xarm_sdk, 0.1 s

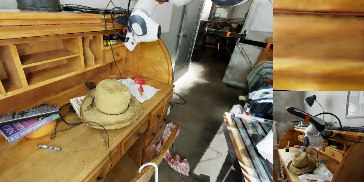R 836 -385 289, 96 -20 -20, -20 -98 1, 69. Camera 385 461 439, 24 -84 -48, -95 -31 6
arm.set_servo_cartesian([836.3, -385.3, 289.1, 177.6, -78.3, -9.4])
arm.set_gripper_position(697)

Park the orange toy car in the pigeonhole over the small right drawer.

arm.set_servo_cartesian([835.6, -384.6, 288.1, 176.1, -78.0, -7.9])
arm.set_gripper_position(850)
